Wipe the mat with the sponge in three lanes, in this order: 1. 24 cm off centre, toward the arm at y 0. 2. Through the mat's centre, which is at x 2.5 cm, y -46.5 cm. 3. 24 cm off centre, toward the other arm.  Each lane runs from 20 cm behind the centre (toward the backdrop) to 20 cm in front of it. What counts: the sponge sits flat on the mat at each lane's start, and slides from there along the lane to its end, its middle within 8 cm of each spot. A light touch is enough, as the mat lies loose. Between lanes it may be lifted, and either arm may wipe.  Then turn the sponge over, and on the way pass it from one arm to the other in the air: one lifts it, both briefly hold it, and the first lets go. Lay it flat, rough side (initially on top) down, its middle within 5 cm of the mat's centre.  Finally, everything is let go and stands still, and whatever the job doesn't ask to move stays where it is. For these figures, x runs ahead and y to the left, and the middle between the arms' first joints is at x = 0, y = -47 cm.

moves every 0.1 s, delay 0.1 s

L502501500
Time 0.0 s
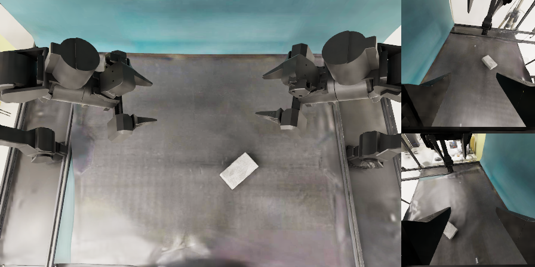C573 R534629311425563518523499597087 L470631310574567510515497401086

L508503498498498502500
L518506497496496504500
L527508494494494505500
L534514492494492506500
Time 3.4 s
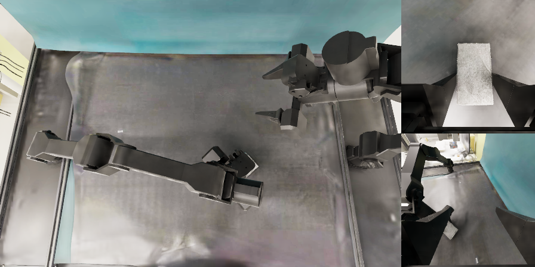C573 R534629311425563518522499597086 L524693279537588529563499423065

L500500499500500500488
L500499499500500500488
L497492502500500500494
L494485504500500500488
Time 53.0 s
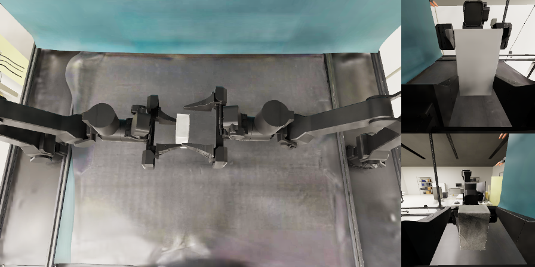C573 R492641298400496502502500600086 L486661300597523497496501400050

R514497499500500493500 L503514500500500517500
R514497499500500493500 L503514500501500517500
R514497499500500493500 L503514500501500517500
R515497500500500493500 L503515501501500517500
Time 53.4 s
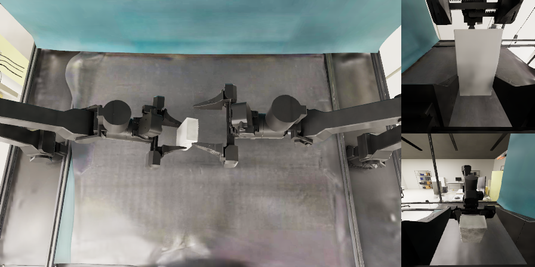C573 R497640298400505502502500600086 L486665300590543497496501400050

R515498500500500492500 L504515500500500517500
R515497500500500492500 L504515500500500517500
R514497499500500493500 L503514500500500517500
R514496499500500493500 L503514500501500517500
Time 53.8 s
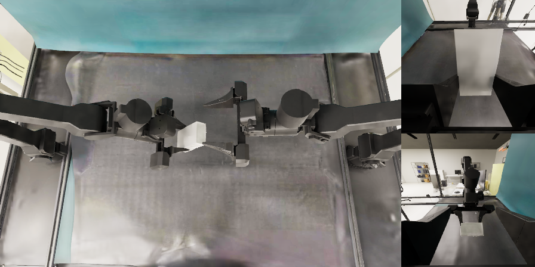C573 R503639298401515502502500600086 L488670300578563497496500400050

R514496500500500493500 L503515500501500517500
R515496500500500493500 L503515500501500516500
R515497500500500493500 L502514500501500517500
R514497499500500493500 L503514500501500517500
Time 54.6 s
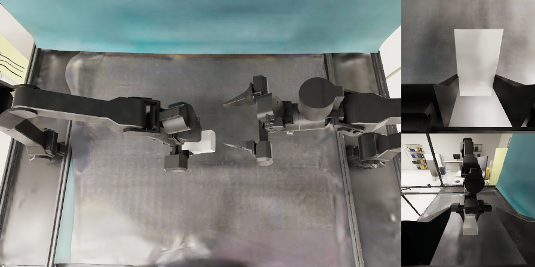C573 R515636298406535502502500600086 L490681300540591498496499400050

R509498499500500496500 L502508500500500510500
R508497499500500497500 L501507501500500509500
R509497500500500496500 L502509501500500511500
R510497500500500496500 L502508500500500511500
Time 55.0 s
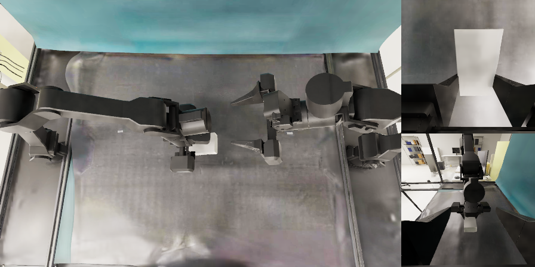C573 R519634298408540502502500600086 L491684300525597498496499400050

R509497500500500496500 L502508500500500510500
R508497500500500496500 L502508500501500509500
R508497500500500496500 L501508501501500509500
R507498500500500497500 L501507500500500508500
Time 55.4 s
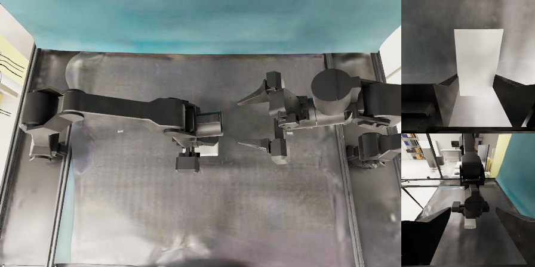C573 R522634298411546502502500600086 L492687300512599499496499400050

R505498499 L501506500500500507500
R504498500500500498500 L501506500500500507500
R504498500 L501505500500500506500
R504498499 L501504500500500505500
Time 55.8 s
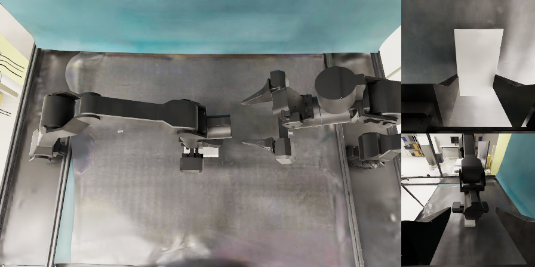C573 R524633298412548502502500600086 L492689300503600499496499400050

R503499500500500498500 L500504500500500505500
R503499500 L500504500501500505500
R503499500 L501504500501500503500
R502499500 L502504500
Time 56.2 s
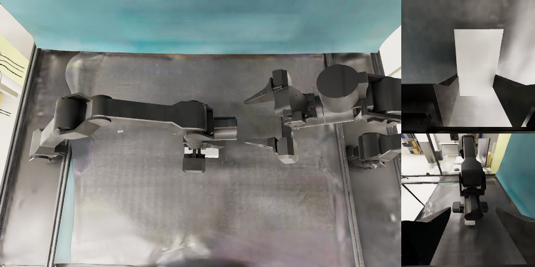C573 R525633298413550502503500600086 L493691300497600499496499400050

R502499500500500499500 L502505500
L502505500
R501499499 L501505500
R501500499 L501505500
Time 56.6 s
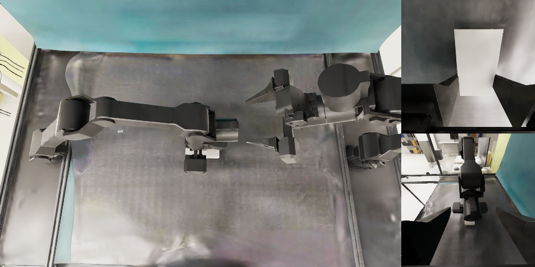C573 R526632298414550502503500600086 L493693300497600499496499400050

L501503500
L500502500
hold
hold
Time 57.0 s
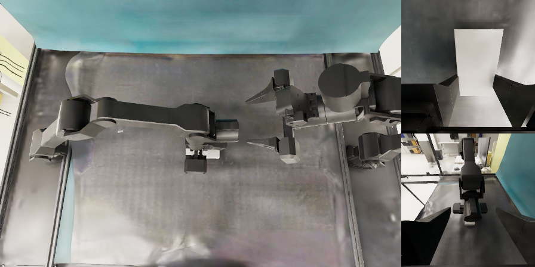C573 R526632297414550502502500600086 L493693300497600499496499400050

hold
L500501500500500500536
L500500500500500500536
L500500500500500500524
L500499500
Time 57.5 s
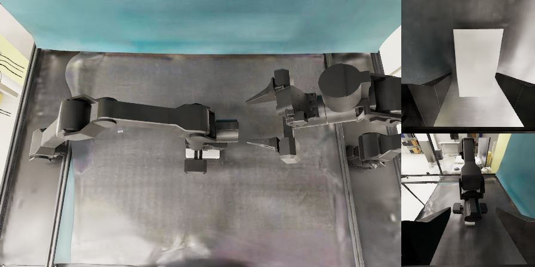C573 R526632297414550502502500600086 L493693300497600499496499400087

L498487500500500497500
L497477500500500494500
L488465500500500488500
L479460500500500485500
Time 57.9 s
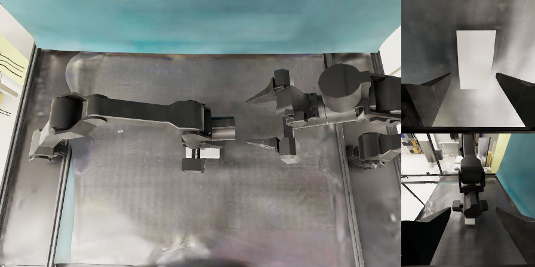C573 R526632297414550502502500600086 L490683300507600500496500400086

L469458499501500482500
L464461498501500482500
L467469499501500485500
L473476500500500489500
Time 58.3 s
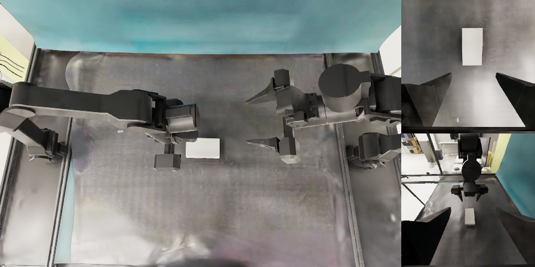C573 R526632297414550502502500600086 L477669299529596500496501400086

L485488500500500495500
L496496499
hold
hold
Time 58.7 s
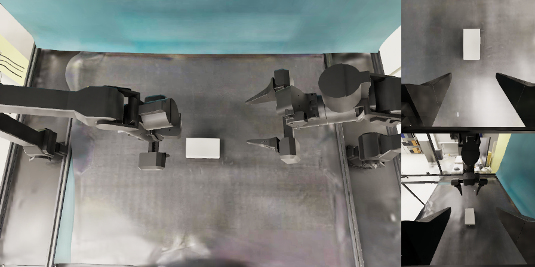C573 R526632297414550502502500600086 L474667299532595500496502400086

hold
hold
hold
hold
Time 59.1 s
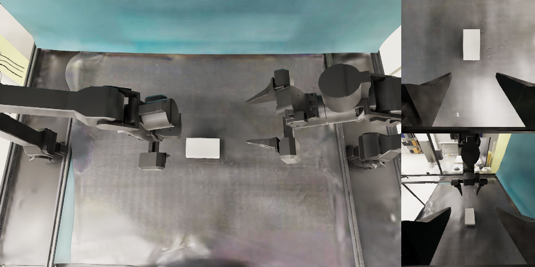C573 R526632297414550502502500600086 L475667299532595500496502400086

hold
hold
hold
hold
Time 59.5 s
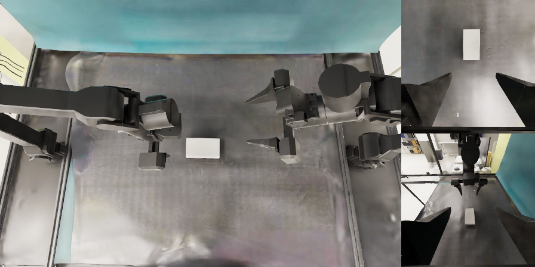C573 R526632297414550502502500600086 L475667299532595500496502400086

hold
hold
hold
hold
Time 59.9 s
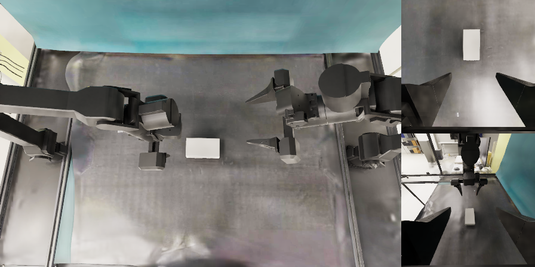C573 R526632297414550502502500600086 L475667299532595500496502400086

done
